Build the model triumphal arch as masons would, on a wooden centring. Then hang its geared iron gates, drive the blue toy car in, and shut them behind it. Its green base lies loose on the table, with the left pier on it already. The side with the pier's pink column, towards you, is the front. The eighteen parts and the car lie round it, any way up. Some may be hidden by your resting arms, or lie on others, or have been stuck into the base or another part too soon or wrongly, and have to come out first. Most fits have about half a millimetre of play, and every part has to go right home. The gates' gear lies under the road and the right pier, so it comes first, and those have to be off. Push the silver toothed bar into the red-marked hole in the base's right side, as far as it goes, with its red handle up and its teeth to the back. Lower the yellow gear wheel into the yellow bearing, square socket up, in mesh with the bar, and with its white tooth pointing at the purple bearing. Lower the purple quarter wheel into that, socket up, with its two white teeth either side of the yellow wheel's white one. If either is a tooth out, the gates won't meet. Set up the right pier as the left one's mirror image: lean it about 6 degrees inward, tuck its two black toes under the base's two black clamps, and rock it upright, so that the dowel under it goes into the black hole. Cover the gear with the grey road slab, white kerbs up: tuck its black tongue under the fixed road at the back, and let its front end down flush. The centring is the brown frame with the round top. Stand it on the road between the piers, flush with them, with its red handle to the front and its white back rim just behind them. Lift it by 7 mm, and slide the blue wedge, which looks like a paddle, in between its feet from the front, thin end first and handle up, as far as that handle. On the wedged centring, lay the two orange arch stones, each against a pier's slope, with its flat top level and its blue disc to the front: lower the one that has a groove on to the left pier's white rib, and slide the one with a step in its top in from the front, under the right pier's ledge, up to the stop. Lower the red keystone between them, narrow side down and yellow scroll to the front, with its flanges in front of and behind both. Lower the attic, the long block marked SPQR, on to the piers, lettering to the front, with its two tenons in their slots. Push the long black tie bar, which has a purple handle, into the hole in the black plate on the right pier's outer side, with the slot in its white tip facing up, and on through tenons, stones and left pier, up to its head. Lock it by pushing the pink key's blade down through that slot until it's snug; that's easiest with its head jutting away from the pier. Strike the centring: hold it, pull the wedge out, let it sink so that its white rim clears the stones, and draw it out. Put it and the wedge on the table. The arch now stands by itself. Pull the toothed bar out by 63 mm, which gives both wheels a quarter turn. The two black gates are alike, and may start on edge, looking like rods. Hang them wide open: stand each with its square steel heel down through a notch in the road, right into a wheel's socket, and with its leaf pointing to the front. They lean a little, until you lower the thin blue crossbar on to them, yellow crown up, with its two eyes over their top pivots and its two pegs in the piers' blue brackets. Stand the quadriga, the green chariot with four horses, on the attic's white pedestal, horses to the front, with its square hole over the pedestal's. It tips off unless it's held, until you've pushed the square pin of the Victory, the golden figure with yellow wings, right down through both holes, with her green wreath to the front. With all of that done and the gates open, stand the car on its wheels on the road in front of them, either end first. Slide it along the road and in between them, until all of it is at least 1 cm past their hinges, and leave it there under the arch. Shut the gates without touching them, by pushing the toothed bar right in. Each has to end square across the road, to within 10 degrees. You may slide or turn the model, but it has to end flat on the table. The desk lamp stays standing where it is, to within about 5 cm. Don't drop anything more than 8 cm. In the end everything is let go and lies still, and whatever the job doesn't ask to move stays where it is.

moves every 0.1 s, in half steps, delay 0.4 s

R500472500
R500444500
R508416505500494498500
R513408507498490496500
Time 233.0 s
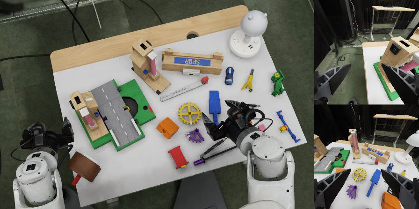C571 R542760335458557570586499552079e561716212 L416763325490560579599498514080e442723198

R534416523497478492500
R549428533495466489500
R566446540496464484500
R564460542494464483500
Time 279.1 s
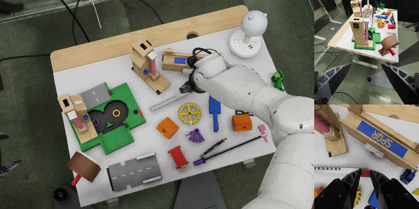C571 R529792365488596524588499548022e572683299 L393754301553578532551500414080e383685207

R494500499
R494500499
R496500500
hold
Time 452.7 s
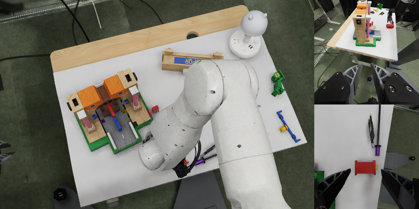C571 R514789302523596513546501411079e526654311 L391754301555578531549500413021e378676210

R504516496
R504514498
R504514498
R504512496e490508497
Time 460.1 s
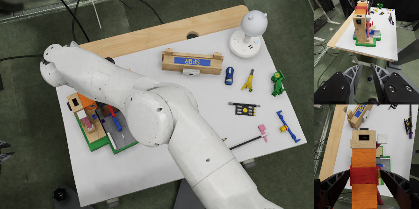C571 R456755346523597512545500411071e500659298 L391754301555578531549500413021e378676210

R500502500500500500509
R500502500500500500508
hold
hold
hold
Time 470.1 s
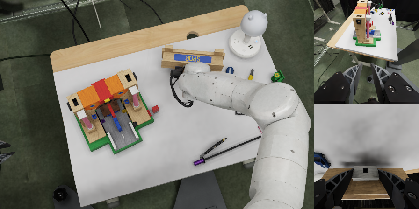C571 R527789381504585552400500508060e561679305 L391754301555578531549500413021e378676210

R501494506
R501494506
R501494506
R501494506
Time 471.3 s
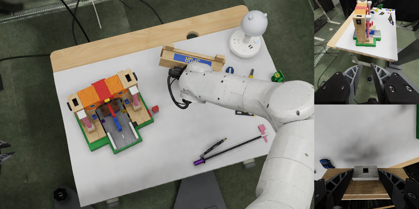C571 R523778373499587549404486523060e572672303 L391754301555578531549500413021e378676210

R480432458495526528490e549492467
R480434460495528528490e543496466
R480442456493528527490
R480446454494526526490
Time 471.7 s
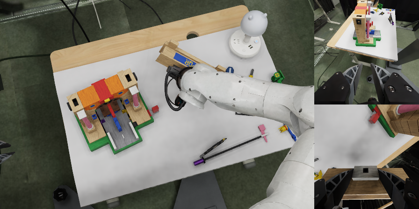C571 R519766364492588547413471540060e581668299 L391754301555578531549500413021e378676210

R475444464495526528490
R473446465495524528490
R473450467495526528490
R471452469495526528490
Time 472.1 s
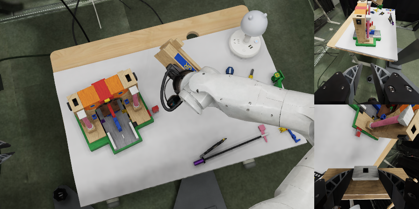C571 R514753356484588546430457557060e589666293 L391754301555578531549500413021e378676210

R469456471496524526490
R468458473496524526490
R466460477495526528490
R464464478495526528490
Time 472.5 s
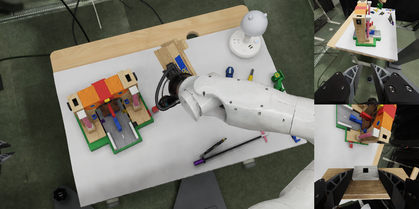C571 R509742349476585546452448571060e593665289 L391754301555578531549500413021e378676210

R464470480495524528490
R460474480493524527490
R458480482493524527490e486546497
R453482484493524527490
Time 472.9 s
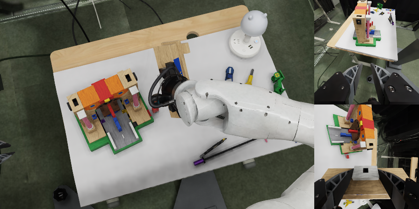C571 R502733344469581549478443579060e594667287 L391754301555578531549500413021e378676210

R454492482491524527490
R454478496496524526490
R449472505499524528490
R448482499495524528490
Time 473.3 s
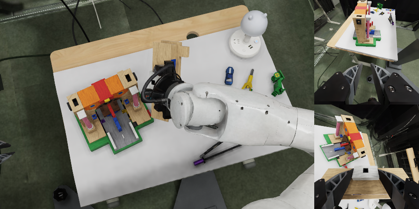C571 R494727341462576553509446584060e593673288 L391754301555578531549500413021e378676210

R446494495493524527490e465542513
R446500495493524527490e460538514
R445496503493524527490
R445496507493524529490
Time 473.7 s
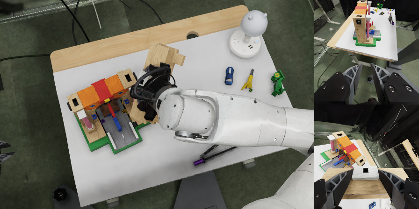C571 R487723342460570558531451581060e589675290 L391754301555578531549500413021e378676210

R443502507493524529490
R443504507493524527490e448532515
R443506509493524527490e444528515
R442500515495524528490
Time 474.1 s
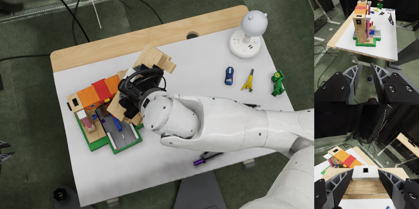C571 R476722343457564564557464574060e580685293 L391754301555578531549500413021e378676210

R447500513496524526490
R451506507494520522490
R459504506494516520490
R476500502497508512490
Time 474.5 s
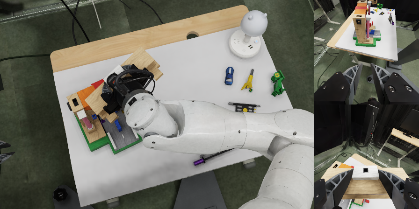C571 R467723346458559569574477564060e571691294 L391754301555578531549500413021e378676210

R482500502499506508490
R483500506499508508490
R481500506499508510490
R484498504499508508490
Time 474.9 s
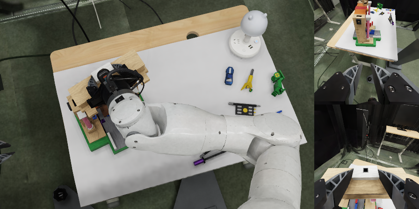C571 R459724348459555573584490554060e562697294 L391754301555578531549500413021e378676210

R486500503497506508490
R484498502497506508490
R486498503499506508490
R488498503499506506490
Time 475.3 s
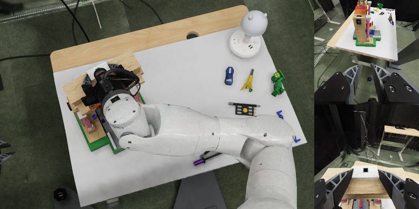C571 R457724349460554574587495550060e559699294 L391754301555578531549500413021e378676210

R492500501
R496498502
hold
hold
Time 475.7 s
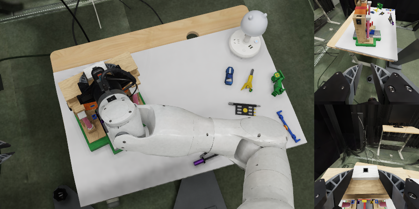C571 R454724350461553576589500546060e556701293 L391754301555578531549500413021e378676210

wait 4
R498508498
R498516498
R498522496
R498514496
R498510498502498498490
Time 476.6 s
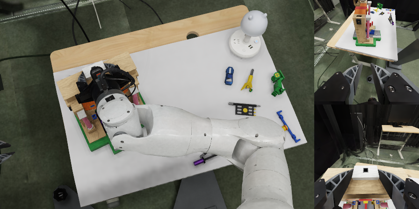C571 R454724350461552576589500545060e555701293 L391754301555578531549500413021e378676210

R498510498
R498514498
R500514498
R500514498
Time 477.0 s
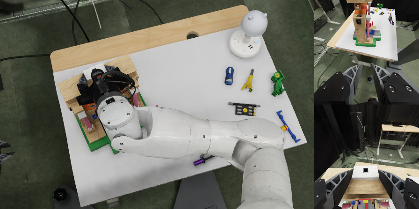C571 R454727350462552576589500545060e555702292 L391754301555578531549500413021e378676210

R500508498
R500504498
hold
hold
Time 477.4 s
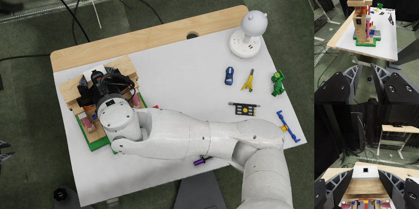C571 R453729350461552576589499545060e555702292 L391754301555578531549500413021e378676210

hold
R502508500502500500490
R502514500504500502490
R504514500
R506514501
R504512502
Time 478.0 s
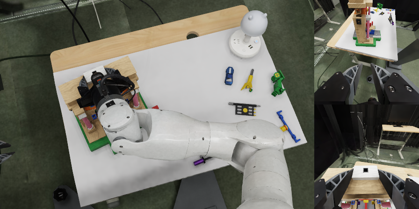C571 R453730349461552576589499545060e555702292 L391754301555578531549500413021e378676210

R502512500
R502512500
R500512500
R502510500
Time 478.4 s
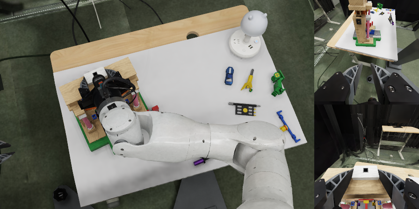C571 R453732349461550577589500545060e556703291 L391754301555578531549500413021e378676210

R502508500
R502506500
R502506500
R502506500
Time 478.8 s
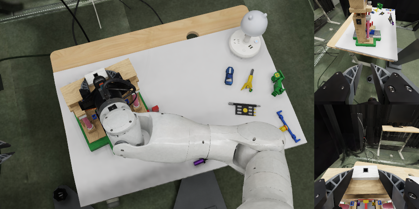C571 R454734349461550577589500545060e556703291 L391754301555578531549500413021e378676210

R502506500
R502506500
hold
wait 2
R500506500
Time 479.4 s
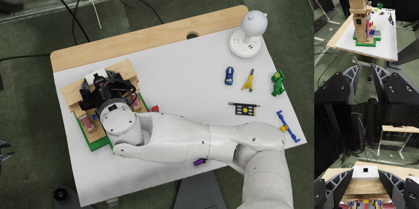C571 R454734349461550577589500545060e556703290 L391754301555578531549500413021e378676210

R500512500
R500514500
R500512500
R500508500
R500508500
R500510500
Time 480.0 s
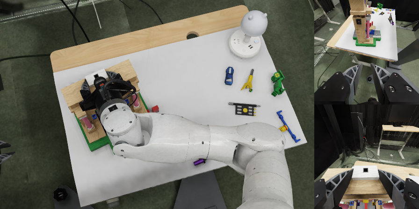C571 R454736349461550577589500545060e556704290 L391754301555578531549500413021e378676210

R500508500
R500504500
hold
hold
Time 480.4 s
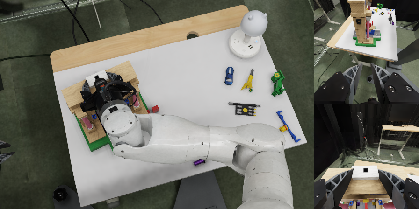C571 R454738349461550577589500546060e556704290 L391754301555578531549500413021e378676210

hold
R500502500500500500514
R500502500500500500506
hold
hold
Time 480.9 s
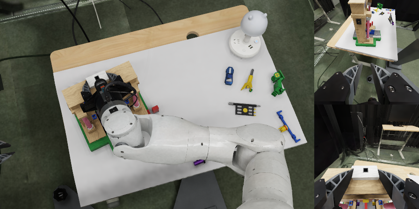C571 R454738349461550577589500546060e556704290 L391754301555578531549500413021e378676210

hold
hold
hold
hold
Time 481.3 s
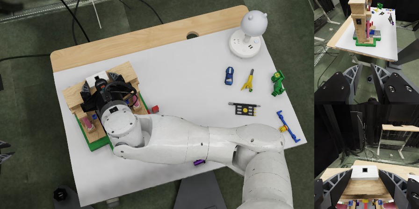C571 R454739350461550577589500545066e556704290 L391754301555578531549500413021e378676210

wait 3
R507490487
R515482473
R534482461498500498500
R548484456496500498500
R541490470
R551510487494502495500
R567524494491504493500e551498475
